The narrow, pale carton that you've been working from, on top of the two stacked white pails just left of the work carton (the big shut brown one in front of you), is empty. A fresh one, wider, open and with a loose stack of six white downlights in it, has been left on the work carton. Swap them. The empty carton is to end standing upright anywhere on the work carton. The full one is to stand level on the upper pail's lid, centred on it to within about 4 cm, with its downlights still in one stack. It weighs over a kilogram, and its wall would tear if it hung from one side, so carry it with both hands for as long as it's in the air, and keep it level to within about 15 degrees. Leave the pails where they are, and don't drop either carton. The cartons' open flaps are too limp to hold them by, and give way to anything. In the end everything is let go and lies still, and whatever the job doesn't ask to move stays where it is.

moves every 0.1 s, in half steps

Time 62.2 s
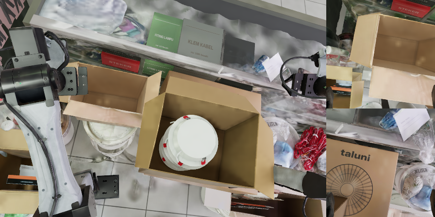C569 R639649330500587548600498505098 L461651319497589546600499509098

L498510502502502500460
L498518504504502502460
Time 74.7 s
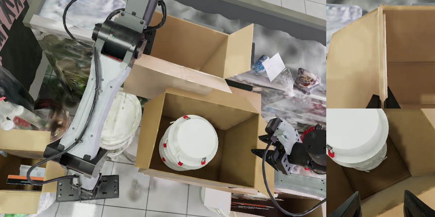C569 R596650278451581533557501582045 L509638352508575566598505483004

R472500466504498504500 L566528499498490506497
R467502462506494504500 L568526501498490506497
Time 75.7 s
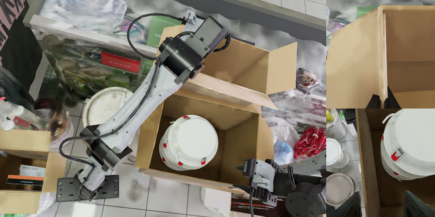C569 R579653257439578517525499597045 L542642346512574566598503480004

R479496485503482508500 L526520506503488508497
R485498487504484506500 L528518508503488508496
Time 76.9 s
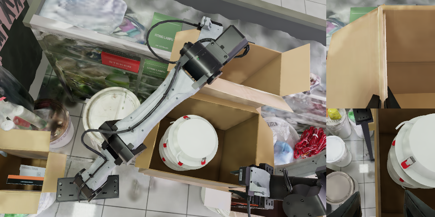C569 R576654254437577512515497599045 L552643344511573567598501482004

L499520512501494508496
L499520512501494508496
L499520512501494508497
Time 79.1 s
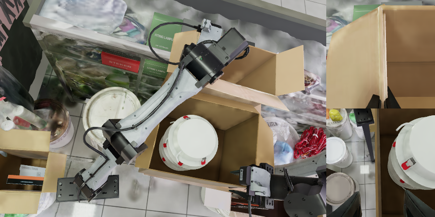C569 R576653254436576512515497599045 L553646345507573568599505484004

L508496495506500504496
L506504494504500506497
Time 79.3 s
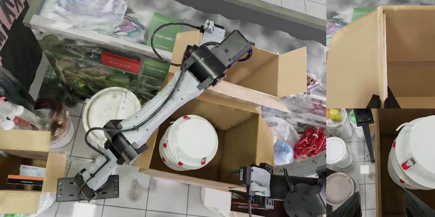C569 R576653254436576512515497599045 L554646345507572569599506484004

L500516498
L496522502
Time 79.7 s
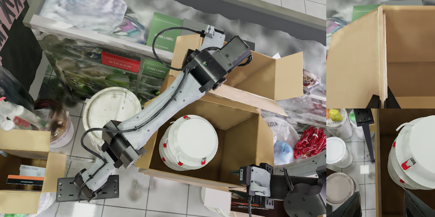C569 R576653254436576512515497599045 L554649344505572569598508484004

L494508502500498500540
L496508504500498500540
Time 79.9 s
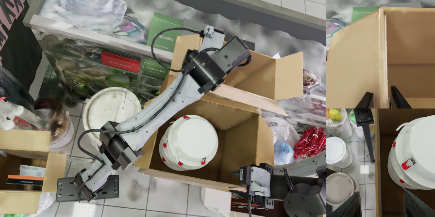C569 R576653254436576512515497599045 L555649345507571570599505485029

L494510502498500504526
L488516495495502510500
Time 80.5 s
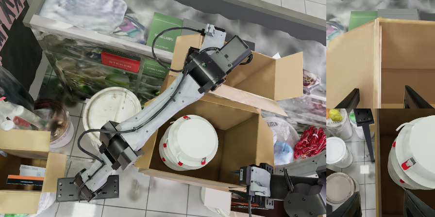C569 R576653254436576512515497599045 L556648346509569572599502486043

L475478448497504512500
L473454426499504510500
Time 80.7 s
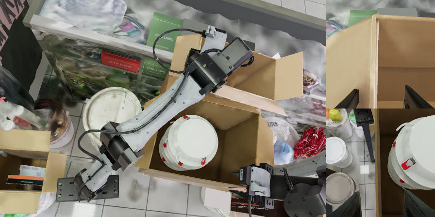C569 R576653254436576512515497599045 L557648344509570571599502486043

L458442411499504510500
L442442408497502510500
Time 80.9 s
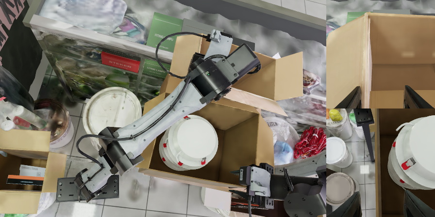C569 R576653254436576512515497599045 L558643338511568572599501483043

L420474416491500513500
L411504424485500517500
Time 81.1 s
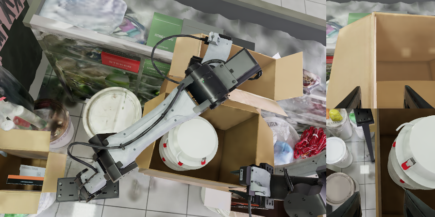C569 R576653254436576512515497599045 L553637331513567573599499483043

L409536430481500521500
L418550434479502521500
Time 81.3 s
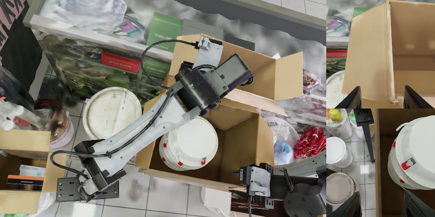C569 R576653254436576512515497599045 L547638327511569571599500485043

L426562435477504518500
L436562438477506514500
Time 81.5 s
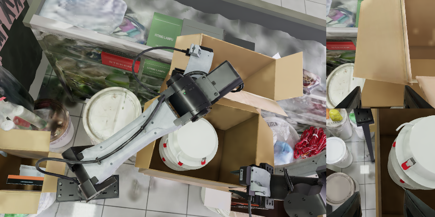C569 R576653254436576512515497599045 L542642322509573568599502485043

L453548453481506511500
L461542459483506509500
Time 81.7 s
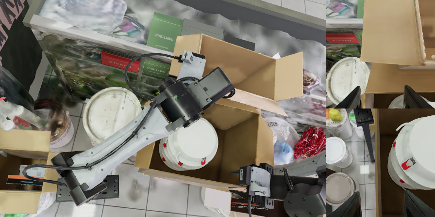C569 R576653254436576512515497599045 L539644319509575566599502484043

L466542466483506509500
L464548465483506511500
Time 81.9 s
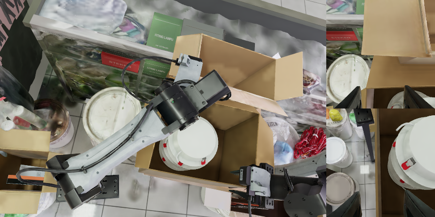C569 R576653254436576512515497599045 L538646318510576565599501484043

L466542468483506511500
L472532472487506511500
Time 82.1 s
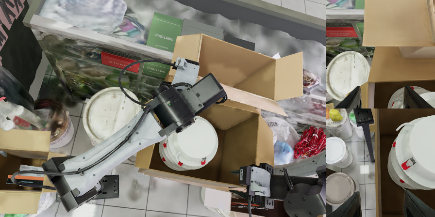C569 R576653254436576512515497599045 L537648316511577563599500483043

L476530476487504511500
L475532478487504511500
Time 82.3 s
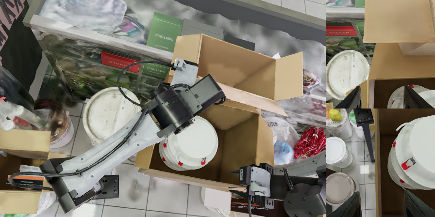C569 R576653254436576512515497599045 L536648315511577562599500483043

L473536478487504513500
L473536478487504513500
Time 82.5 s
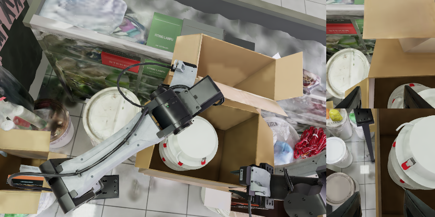C569 R576653254436576512515497599045 L536650315511578561599500483043

L471534478487504511500
L473534480487504511500
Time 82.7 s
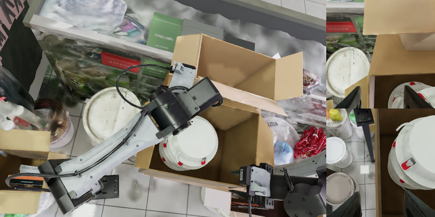C569 R576653254436576512515497599045 L536651314511579561598500483043

L473528480489504511500
L475522484489504511500
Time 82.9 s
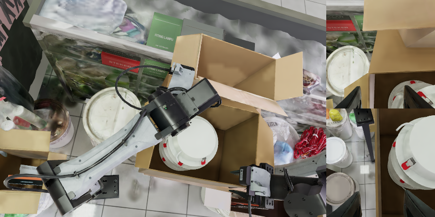C569 R576653254436576512515497599045 L535652314511579560598500482043

L477520486491504511500
L477520486491504511500
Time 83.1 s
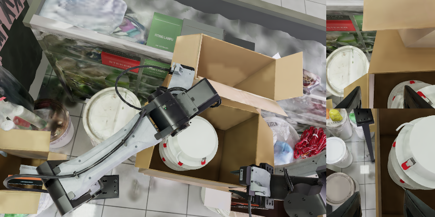C569 R576653254436576512515497599045 L536652314512579560598499482043

L475520486491504513500
L475520486491504513500
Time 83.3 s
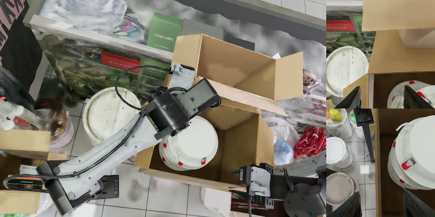C569 R576653254436576512515497599045 L536652314512579560598499482043

L475520486491504513500
L475520486491504513500
L475520486489504513500
L473520484489502513500
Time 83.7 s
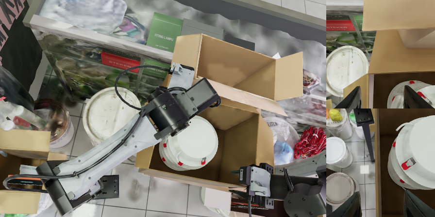C569 R576653254436576512515497599045 L536652314512579560598499482043

L475518484491504513500
L477518484491504513500
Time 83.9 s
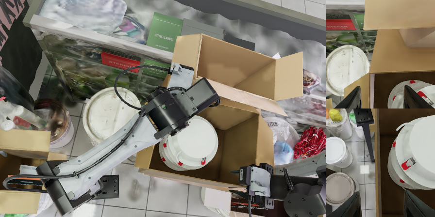C569 R576653254436576512515497599045 L535653313511580559598499483043

L479518487491504513500
L479518487491504513500
L479516487491504513500
L479516487493504514500
L479516487493504512500
L481516487493504512500
L481516487493504512500
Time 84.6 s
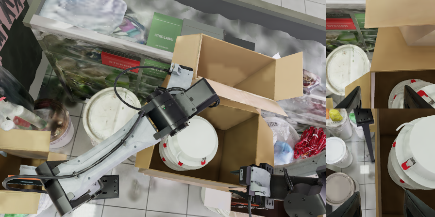C569 R576653254436576512515497599045 L535653313511580559598499483043

L481514489493504512500
L481514489493504512500
L481514489493504512500
L481514489493504512500
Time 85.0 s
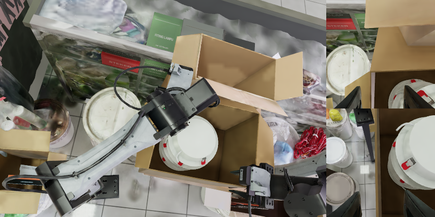C569 R576653254436576512515497599045 L535653313511580559598499483043

L481514489493504512500
L483514489493504512500
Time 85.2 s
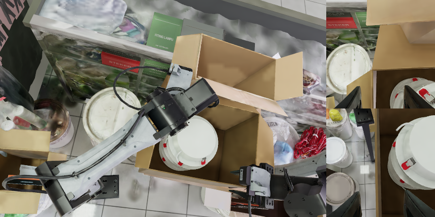C569 R576653254436576512515497599045 L534654313510581558598501482043

L487510491495502510500
L492508493496502506500
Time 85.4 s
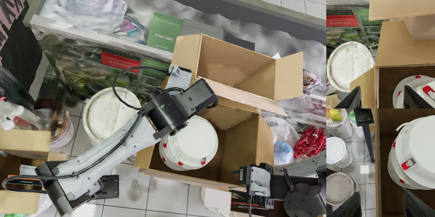C569 R576653254436576512515497599045 L533654312509582557598502481043

L496504496
L498504498
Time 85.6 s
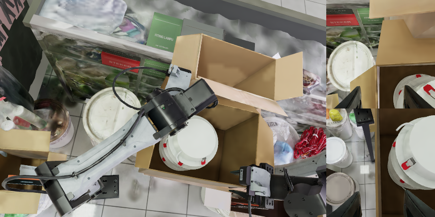C569 R576653254436576512515497599045 L533654312509582557598503481043

L498502498
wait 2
R500506498 L496512500502500500500
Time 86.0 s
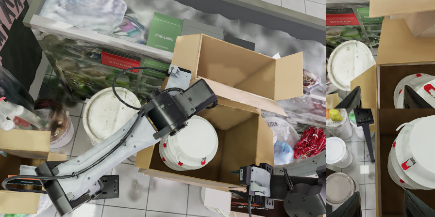C569 R576653254436576512515497599045 L532655312508582557598503481043

R500512498 L496522500506500500500
R500526496 L496540502508500499500
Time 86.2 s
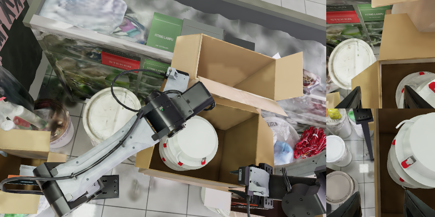C569 R576655254437577512515497599045 L531658311507583556598504481043

R498530496 L502540506510500497500
R494526496 L507536511510500495500
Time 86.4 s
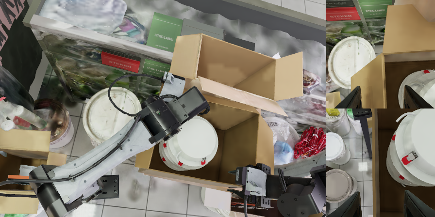C569 R577659254439578513515496599045 L530663310507583556598505481043

R492512493498502506500 L513516513512498495500
R490508493497502508500 L513506515510498495500
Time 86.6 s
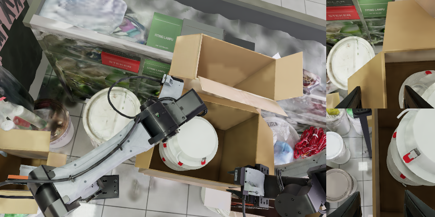C569 R577660254438578512515496599045 L530665310507582557598504481043

R490510495497502508500 L511502513510498495500
R492514497498502506500 L507504511508498497500
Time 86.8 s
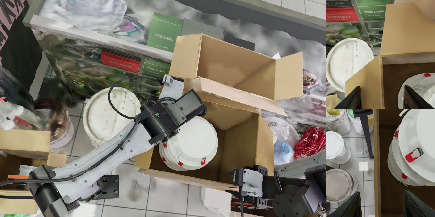C569 R577662254439578512515496599045 L531666311508582557598504481043

R492512499498502506500 L505504508508498499500
R492510497498502506500 L505502508506498498500
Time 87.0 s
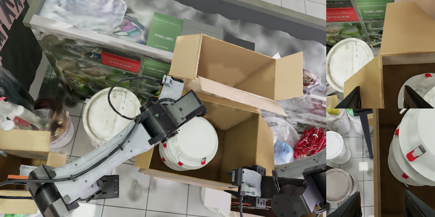C569 R577664254438578512515496599045 L531667311508581558598503481043

R492504497500500506500 L503500508506498498500
R492504495500500506500 L504498506506498498500
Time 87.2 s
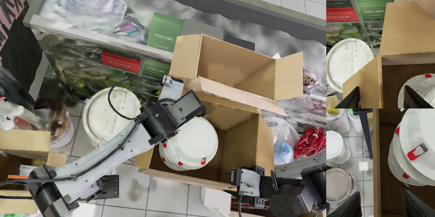C569 R577665254438578512515496599045 L531667311508581558598503481043

R492506497498502506500 L504496504506498498500
R492504499 L504496504506498498500
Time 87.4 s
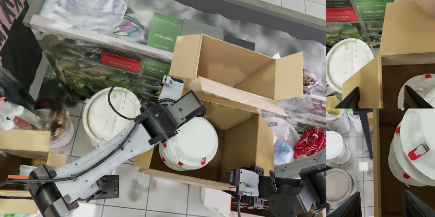C569 R577666254438578512515496599045 L531667311508581558598503481043

R492500499500502506460 L502496506506498498460
R492494497498500506460 L502496506506498500460
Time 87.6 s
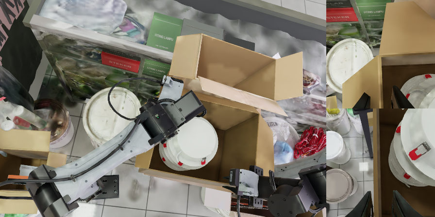C569 R577666253438578511515497599013 L531667311508581558598504481012

R494494498500500506478 L502494506506498500480
R496494502 L506496504
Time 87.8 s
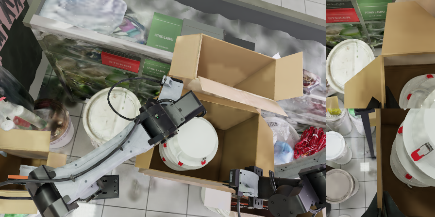C569 R577666253438577511515498599003 L531667311508581558598504481003

R496496502 L506494504
R496496502 L506494504
R496496502 L506494504
R496496502 L506494504
R496496504 L506494504
R496496504 L506494504
R496496504 L506494504
R496496502 L506496504
R496496502 L506496504
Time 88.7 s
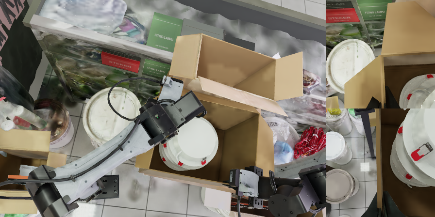C569 R577666253438577511515498599003 L531667311508581558598504481003

R494496504 L506496504
R494496504 L506496506
R494496504 L506496506
R494496502 L506496506
R494496502 L506496506
R494496502 L506496506
R492488503502502506498 L507486511506498494497
R488482503501504510498 L509476515511496491497
R480458505501504516498 L513448521517494483497
R474436504498504524498 L516420529524492478497
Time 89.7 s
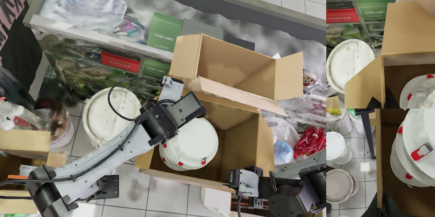C569 R577666253438577511515498599003 L530667311507581559598505481003

R450420505499510522498 L502406536524500478497
R424404501496516524498 L487392543524508478497
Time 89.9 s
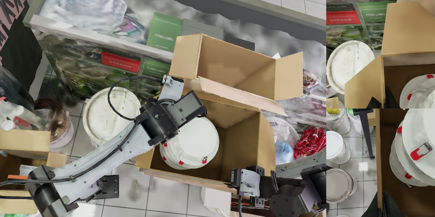C569 R576664254439578513515496599003 L530664312508580560598504481003

R410404498494518524498 L483398543521512479497
R394414497494520528498 L471406544521516481497
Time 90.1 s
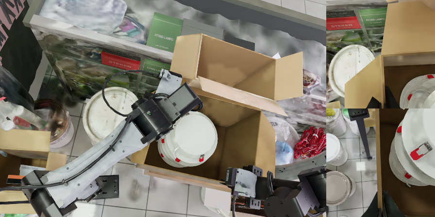C569 R571661254440579517520494598003 L527661314511579560597504477003

R388424500492520528498 L467418546519518481497
R390432500492518528498 L469426546519518481497
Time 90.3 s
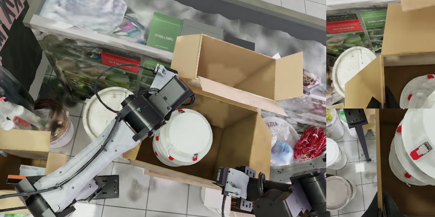C569 R564659254441578519524494597003 L523659316513579560596505473003

R387432506492516528498 L467426548519518481497
R389432508494516526498 L465428550521518481497
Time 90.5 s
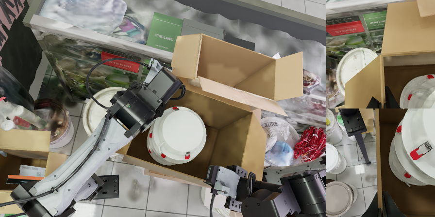C569 R559658255441578521527495596003 L520658318515579559595505470003

R395434511494514526498 L467428548521518481497
R393432513496512526498 L461426547521516483497
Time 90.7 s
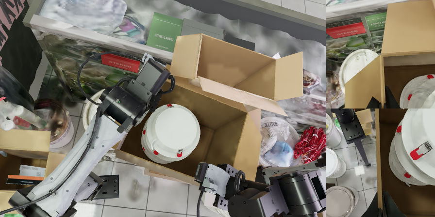C569 R552657256442578523531495595003 L516657321517580558594505466003

R393432517496512528498 L457426547523516484497
R397430517498510526498 L459424545523514484497
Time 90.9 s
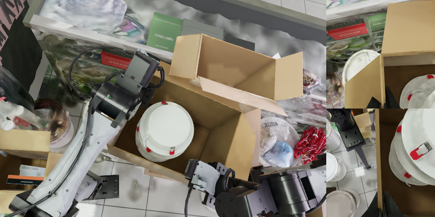C569 R546657257443578525535496594003 L512657323519580557593505463003

R396430519498508526498 L451424545523514486497
R394426523498508528498 L447424546523512486497
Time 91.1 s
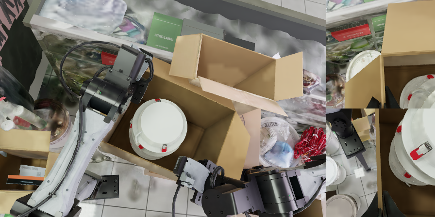C569 R538655259444578526537495593003 L506656326520580557592505460003

R400428521498506528498 L449428545523512486497
R400428523498506528498 L449434547521512487497
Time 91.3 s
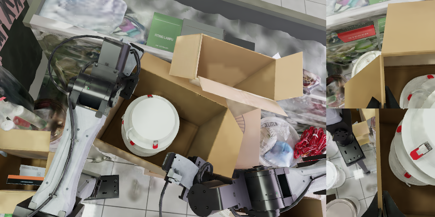C569 R531655261444578528538495592003 L500654328521579557591505459003

R400428527498504528498 L447438546521512487497
R404428526498504528498 L449438547521512487497
